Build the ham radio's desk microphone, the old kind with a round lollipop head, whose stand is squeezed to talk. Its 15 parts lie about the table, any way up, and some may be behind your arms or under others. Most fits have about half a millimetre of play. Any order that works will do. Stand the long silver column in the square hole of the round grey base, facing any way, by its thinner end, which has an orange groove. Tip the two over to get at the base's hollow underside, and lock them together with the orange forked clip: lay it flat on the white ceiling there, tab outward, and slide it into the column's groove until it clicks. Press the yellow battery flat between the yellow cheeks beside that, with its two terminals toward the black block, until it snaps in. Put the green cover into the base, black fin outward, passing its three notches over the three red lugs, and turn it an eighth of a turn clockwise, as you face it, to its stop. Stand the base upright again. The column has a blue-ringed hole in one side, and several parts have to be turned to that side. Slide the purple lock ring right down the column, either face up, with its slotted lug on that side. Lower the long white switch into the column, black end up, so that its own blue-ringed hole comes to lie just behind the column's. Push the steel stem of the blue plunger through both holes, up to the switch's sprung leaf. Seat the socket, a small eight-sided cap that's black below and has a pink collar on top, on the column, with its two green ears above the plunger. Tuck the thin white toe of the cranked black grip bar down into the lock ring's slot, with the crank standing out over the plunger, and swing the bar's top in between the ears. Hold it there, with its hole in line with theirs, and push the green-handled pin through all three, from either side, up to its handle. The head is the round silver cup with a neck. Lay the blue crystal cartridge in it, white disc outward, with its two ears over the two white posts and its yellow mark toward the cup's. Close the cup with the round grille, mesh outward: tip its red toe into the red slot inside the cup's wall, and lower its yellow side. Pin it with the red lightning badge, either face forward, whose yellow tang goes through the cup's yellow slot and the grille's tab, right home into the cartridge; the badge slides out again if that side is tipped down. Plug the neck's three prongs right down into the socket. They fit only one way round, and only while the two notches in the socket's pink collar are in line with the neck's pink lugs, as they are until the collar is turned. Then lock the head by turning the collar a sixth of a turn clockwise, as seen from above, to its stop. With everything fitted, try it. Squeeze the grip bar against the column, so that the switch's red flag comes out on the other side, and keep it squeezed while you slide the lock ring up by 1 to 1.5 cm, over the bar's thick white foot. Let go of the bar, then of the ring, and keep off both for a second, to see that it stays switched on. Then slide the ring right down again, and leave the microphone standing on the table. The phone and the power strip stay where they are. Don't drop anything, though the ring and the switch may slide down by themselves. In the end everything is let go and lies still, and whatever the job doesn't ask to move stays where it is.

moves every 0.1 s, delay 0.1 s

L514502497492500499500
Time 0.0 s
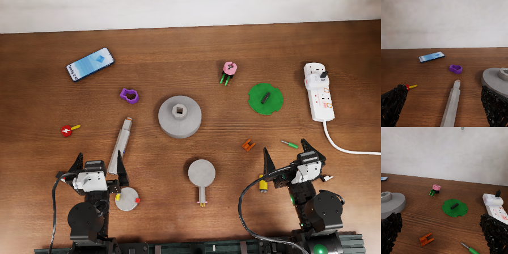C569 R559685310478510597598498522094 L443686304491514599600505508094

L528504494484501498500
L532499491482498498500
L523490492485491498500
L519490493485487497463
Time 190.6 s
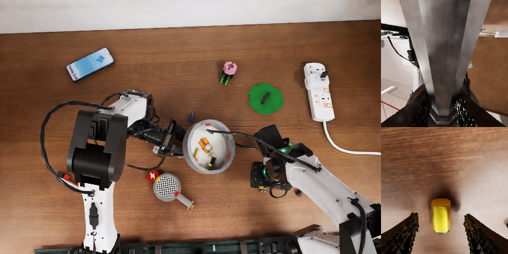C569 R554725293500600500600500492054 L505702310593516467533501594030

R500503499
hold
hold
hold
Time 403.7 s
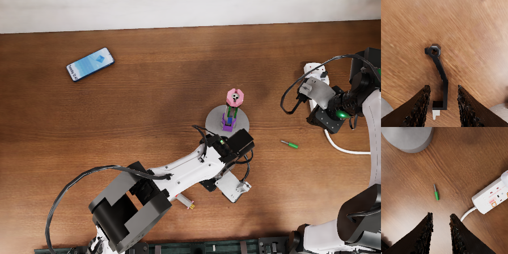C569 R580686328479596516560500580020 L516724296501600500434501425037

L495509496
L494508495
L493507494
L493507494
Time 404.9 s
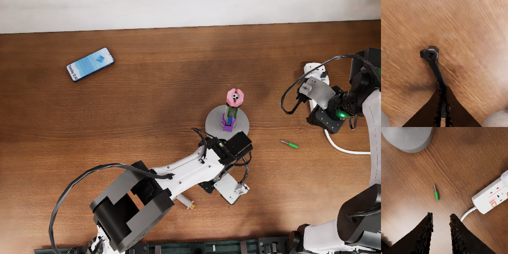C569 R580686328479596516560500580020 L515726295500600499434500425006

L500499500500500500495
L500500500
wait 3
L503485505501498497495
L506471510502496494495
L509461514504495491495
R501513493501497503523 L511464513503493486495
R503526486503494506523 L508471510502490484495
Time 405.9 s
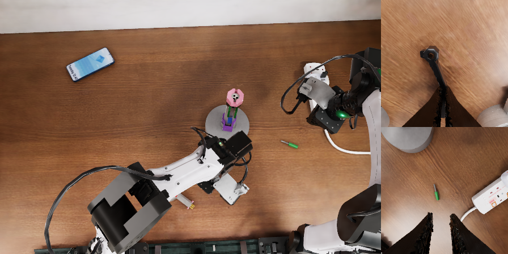C569 R580687327479596516560500580026 L514723295501600499434500425006

R503531483504491508510 L502483504499488486495
R501530486506489510500 L500488500496488486495
R500531490508487511500 L502487501496487485495
R500530492508487512500 L505484504497488484495
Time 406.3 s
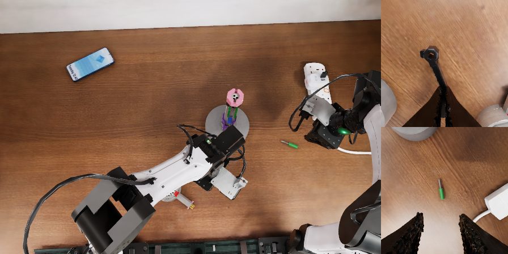C569 R583699321471594515556504583042 L515720296513599500442507419006

R500532492508486512500 L507480505497487481495
R499536492509486513500 L507480505497487480495
R497529494507488511500 L505482503496489484495
R492521502506491507500 L506481502495489483495
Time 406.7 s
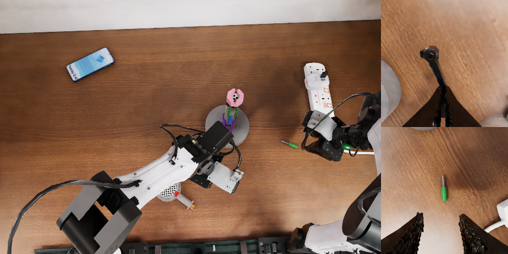C569 R585710318459590518547503588042 L516718298529596501453515413006

R490514512507494503500 L507480504495488479495
R491510510503497502500 L506477505495487476495
R491507504500498503500 L506475504494487476495
R493505502499498503500 L507475503493489475495
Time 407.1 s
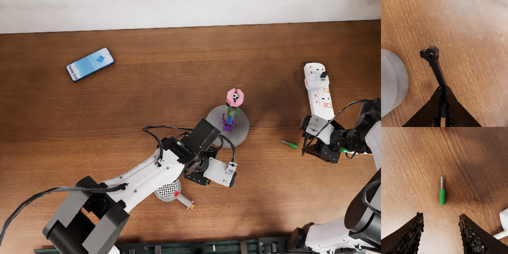C569 R584714319457588522542498591042 L517714300548587504469521407006

R494504502 L508475503492490475495
R494504502 L507475502491491474495
R495504503 L507474502491492474495
R495503502 L506476501489493474495
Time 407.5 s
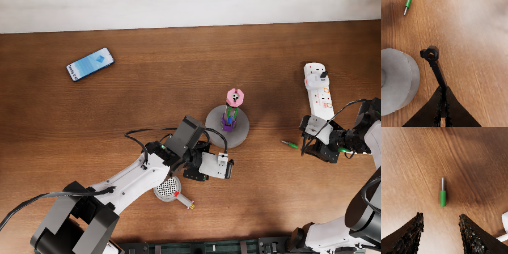C569 R584714319456587521542500591042 L519711303565575506482524404006

R498501502 L505479501488494475495
R499500502 L505477501488496474495
R500500502 L505475500488498473495
L505474500488501474495
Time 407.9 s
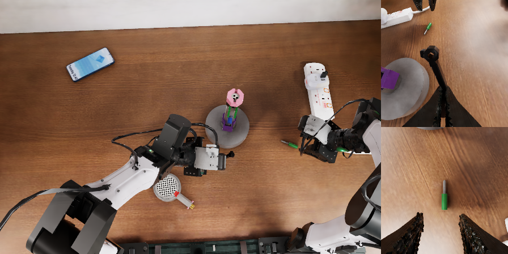C569 R583715319454587520541501591042 L521705306583556509495523403006

L504477499487503475495
L503479499487506476495
L502481499486508476495
L502481499487510480495
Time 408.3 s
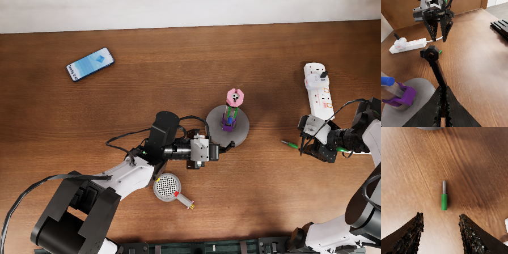C569 R583715319454587520541501591042 L524696309595530507500523403006

L501484498487511485495
L500484500490510488495
L501482504494508489495
L501484506495506493495
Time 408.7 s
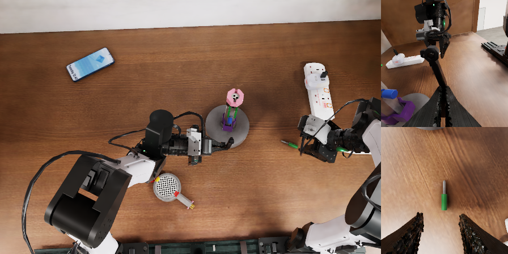C569 R583715319454587520541501591042 L525692309599513497495518402006

L500486506495506494495
L500485507498507494495
L500486508498508494495
L500486507498508494495
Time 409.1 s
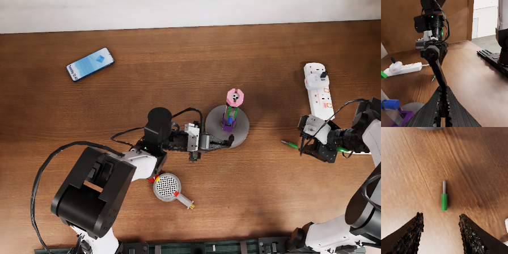C569 R583715319454587520541501591042 L526689310599506491490516402006

L499485507498508494495
L498489506497506496495
L498493506496504498495
L498495506497502499495
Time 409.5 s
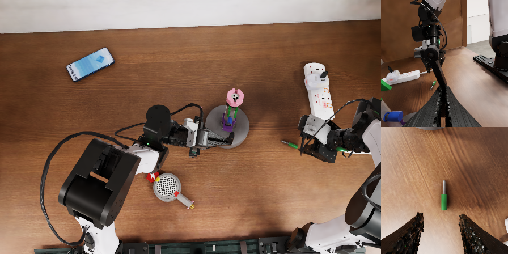C569 R583715320454587520541500591042 L526686310599501484484517403006

L498495507
L498495508
L499495508
L499496506
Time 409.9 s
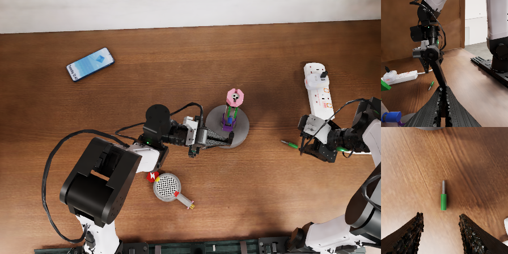C569 R583715320454587520541500591042 L526686311598500483483515403006

L500498503
L500499502
hold
hold
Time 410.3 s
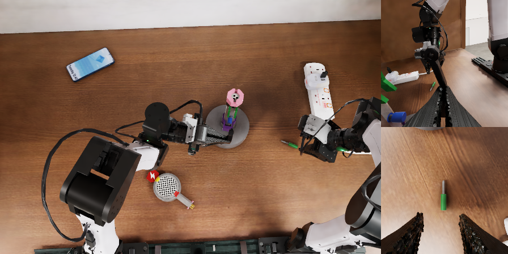C569 R583715320454587520541500591042 L526685312598499483483515403006

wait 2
R497507502
R493514504501499500500
R492513501
R490516495496500502500
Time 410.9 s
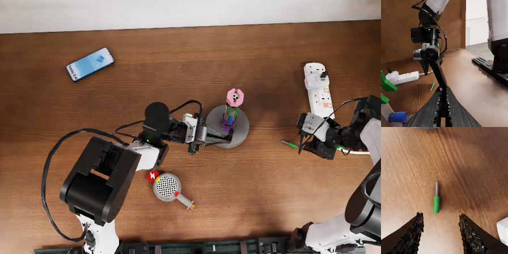C569 R582717323456587523539495592042 L526685312598499483483515403006

R491519492495501502500
R491519492495501502500
R492518490495501502500
R495516490496502502500
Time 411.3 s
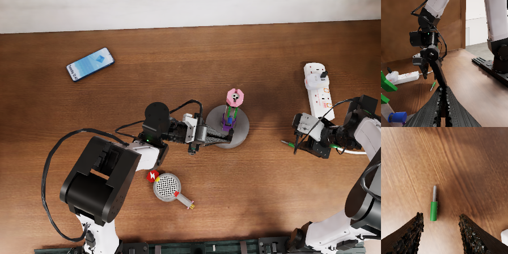C569 R581720324455587523538495592042 L526685312598499483483515403006

R496516489496502502500
R496514488495502502500
R496514488495502502500
R496514489496502502500
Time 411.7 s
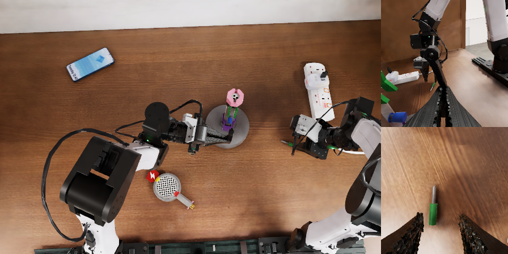C569 R581723324455587523538495593042 L526685312598499483483515403006

R496513489496502502500
R496510489495502502500
R496507489495502502500
R496506490496502502500
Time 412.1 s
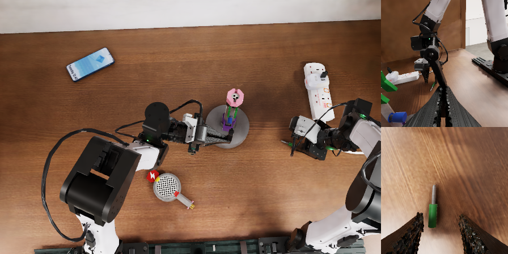C569 R581725324455587522538496593042 L526685312598499483483515403006

R496506490496502502500
R496506490496502502500
R497505492497502502500
R498503494
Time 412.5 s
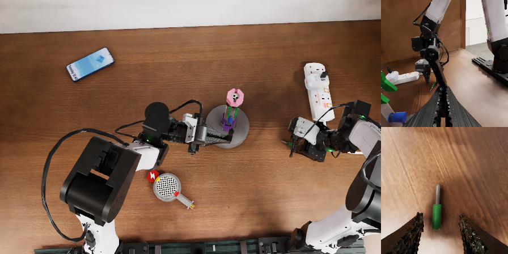C569 R580726323454587521538498592042 L526685312598499483483515403006

R499501497
hold
hold
hold
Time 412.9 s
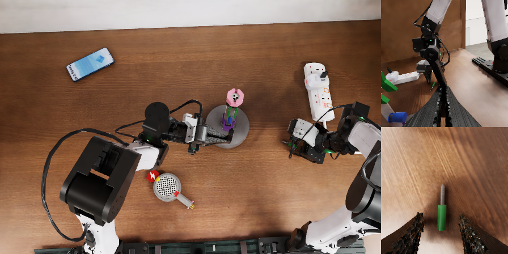C569 R579727322454586520539500592042 L526685312598499483483515403006

hold
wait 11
R501500500500500499460
R501500500500500499460
R501500500500500499483
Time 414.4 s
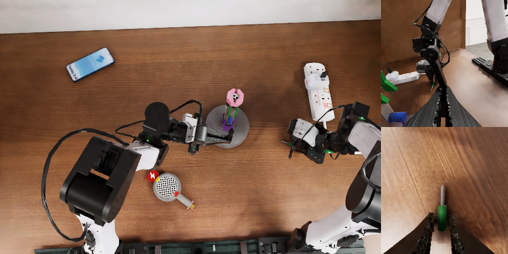C569 R579726322454586520539500592013 L526685312598499483483515403006

R501500500500500499492
R501500500500500499492
R501500500500500499492
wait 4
R502485505502500499492 L501504506
R502471509504499498492 L502507511
R503461514506499497492 L502510514501500500495
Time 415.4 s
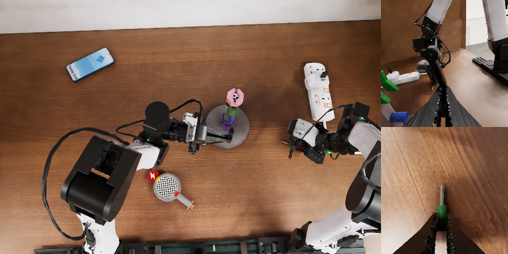C569 R579726321454586520539500592009 L526685313599499483483515403006

R494456518507497497492 L501507511
R482457514505495498492 L501502509
R475461510502495500492 L501500507
R474461510502495500492 L501500504
